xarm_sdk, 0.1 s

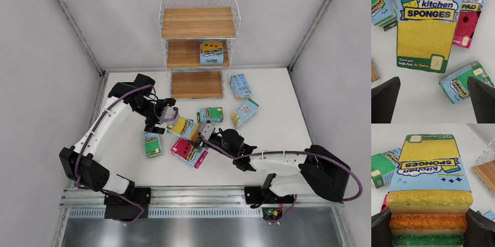R 222 13 178, 52 85 -11, 84 -49 24, 67. L 249 121 231, -1 -61 -79, -91 33 -25, 85. Camera -158 15 939, 49 3 -87, 0 -100 -4
right.set_servo_cartesian([221.5, 13.3, 178.0, 114.9, -74.4, 124.2])
right.set_gripper_position(664)
left.set_servo_cartesian([248.6, 121.1, 230.9, -162.8, -34.1, -119.6])
left.set_gripper_position(837)

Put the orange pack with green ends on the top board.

right.set_gripper_position(270)
left.set_servo_cartesian([247.4, 124.2, 224.1, -156.2, -39.0, -111.4])
left.set_gripper_position(850)
